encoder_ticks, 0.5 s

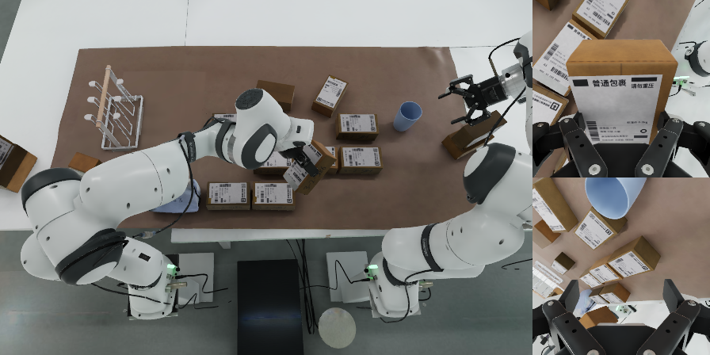R joints -13 -3 -25 -115 33 88 4, 443 -548 225, 0 67 -74, -71 -52 -47, 88. L joints -23 -10 -37 -127 -38 136 24, 267 -109 201, -12 -47 -88, -82 -45 35, 79. Camera -140 10 1135, 37 1 -93, -1 -100 -1
1899,2017,1766,739,2420,3044,2091,88,1786,1938,1622,606,1618,3597,2323,79

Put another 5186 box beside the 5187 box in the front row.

1874,2122,1745,870,2346,3004,2130,88,1782,2049,1575,717,1848,3534,2201,39
